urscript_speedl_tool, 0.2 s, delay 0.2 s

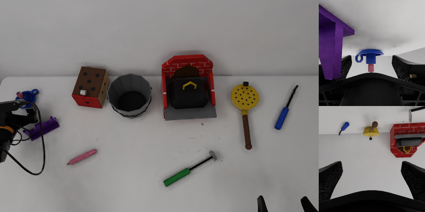R 294 610 39, 0 32 95, -100 -3 1, 100. L -490 742 350, -15 53 84, -99 -1 -17, 88. Camera 776, 0 90 44, 100 0 0

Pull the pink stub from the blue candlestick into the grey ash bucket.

speedl(in_tool([0.000, 0.000, 0.000, 0.00, 0.00, 0.00]), a=5) # right
rq_move(0) # right
speedl(in_tool([0.013, 0.002, 0.011, 0.00, 0.01, -0.01]), a=5) # left
rq_move(31) # left
